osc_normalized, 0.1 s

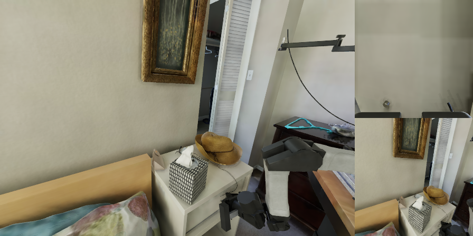R 440 -66 -87, 75 -54 -37, 28 -25 93, 0. Camera 441 535 482, 42 -85 -33, -89 -46 5

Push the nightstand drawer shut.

[-0.001, -0.002, 0.004, 0.000, 0.000, 0.000, 1.00]
